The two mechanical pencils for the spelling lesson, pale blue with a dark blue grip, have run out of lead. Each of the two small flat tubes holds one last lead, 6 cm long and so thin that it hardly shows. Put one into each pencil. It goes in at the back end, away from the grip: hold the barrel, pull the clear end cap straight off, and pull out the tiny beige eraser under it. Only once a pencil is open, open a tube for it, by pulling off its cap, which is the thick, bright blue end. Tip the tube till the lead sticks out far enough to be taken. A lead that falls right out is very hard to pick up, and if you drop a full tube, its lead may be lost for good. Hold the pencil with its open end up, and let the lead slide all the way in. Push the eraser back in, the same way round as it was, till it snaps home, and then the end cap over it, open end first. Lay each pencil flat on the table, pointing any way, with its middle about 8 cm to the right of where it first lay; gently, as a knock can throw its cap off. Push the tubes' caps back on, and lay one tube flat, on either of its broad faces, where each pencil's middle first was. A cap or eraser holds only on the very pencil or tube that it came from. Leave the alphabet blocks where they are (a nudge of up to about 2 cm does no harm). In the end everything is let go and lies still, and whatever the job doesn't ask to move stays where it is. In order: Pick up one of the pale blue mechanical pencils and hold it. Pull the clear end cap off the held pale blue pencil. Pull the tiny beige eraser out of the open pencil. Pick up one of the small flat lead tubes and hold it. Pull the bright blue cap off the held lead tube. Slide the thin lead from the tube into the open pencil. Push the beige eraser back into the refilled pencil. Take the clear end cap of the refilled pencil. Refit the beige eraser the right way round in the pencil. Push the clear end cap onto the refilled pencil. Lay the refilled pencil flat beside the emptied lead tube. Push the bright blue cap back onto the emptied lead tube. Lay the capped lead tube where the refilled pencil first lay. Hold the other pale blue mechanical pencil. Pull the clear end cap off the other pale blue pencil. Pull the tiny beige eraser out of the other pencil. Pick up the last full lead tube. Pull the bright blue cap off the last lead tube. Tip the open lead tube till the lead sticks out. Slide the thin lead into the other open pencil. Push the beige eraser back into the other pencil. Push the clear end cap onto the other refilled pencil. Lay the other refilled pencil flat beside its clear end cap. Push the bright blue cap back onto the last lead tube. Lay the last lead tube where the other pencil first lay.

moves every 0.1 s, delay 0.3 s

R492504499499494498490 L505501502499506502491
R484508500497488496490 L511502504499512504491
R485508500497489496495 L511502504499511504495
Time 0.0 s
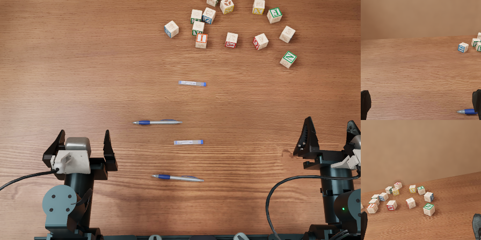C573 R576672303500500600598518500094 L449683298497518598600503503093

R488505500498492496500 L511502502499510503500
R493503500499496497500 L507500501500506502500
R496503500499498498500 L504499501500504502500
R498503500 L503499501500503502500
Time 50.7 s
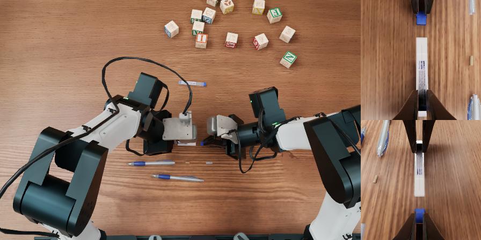C573 R517725303418557496500506600008 L497722302546589497502496400010

R533495507509497502500 L502496500501499503500
R530496508511496502500 L502497499500499504500
R518498509510496503500 L502496499500499505500
R509501508509497503500 L502495498500500506500
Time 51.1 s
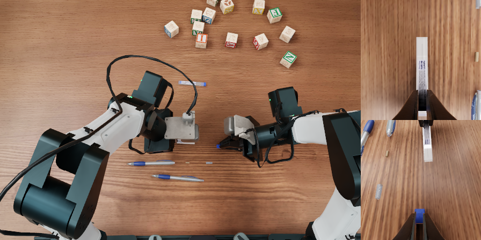C573 R528725301418558494502512599008 L496722304541591499501498400010

R502503504505497503500 L502495498500500507500
R501503501502498503500 L502495499500499507500
R501501501502499503514 L502495500500499507500
R500500501501500503514 L503495500500499507500
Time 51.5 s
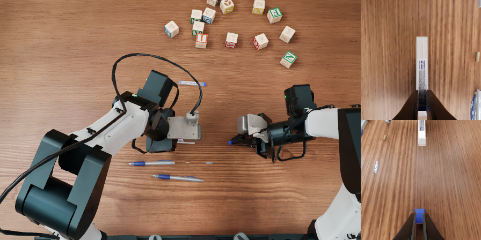C573 R534724303418558497500505600008 L496722304536593499501499400010

R500500500501500502508 L504495500500499505500
L505496500500499504500
R500499500 L504497500
R499497501500501502500 L504497499
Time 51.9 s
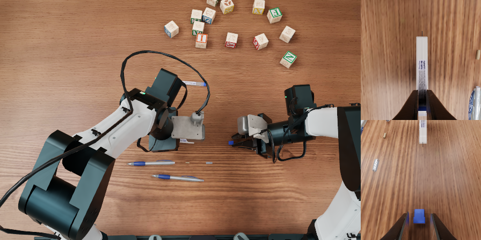C573 R534724304418557497499504600021 L496720304526596500501500400010

R489492502500501505500 L504498498
R482489502501501507500 L504498498
R479487499499502508500 L504498497
R482490492495501506500 L504498498
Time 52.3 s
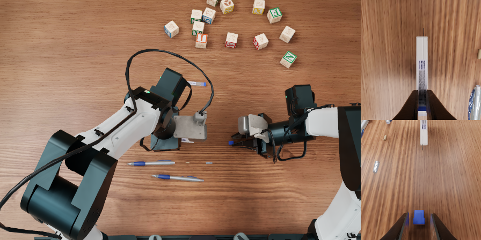C573 R534724304417556498499502600021 L496720304523597501502500400010

R483491491494501506500 L504498498
R484492494497501505500 L504498499
R484493492496500505500 L503498499
R486495491495500504500 L503498500
